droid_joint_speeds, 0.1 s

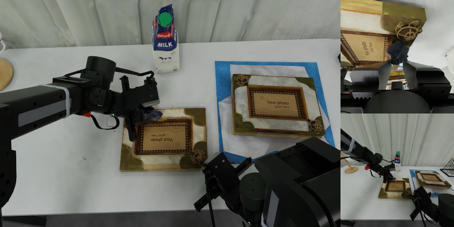R joints 22 139 26 84 -15 -9, 338 -71 29, 68 57 -46, -65 76 -1, 0. L joints -11 137 87 -18 33 63, 468 69 57, 20 -63 -75, 97 21 8, 21. Camera 152 -5 702, 44 3 -90, 3 -100 -2

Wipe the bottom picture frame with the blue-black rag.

[-0.02, -0.01, 0.01, -0.03, -0.05, -0.03, 1.00, -0.30, 0.11, 0.15, 0.16, -0.11, -0.34, 1.00]
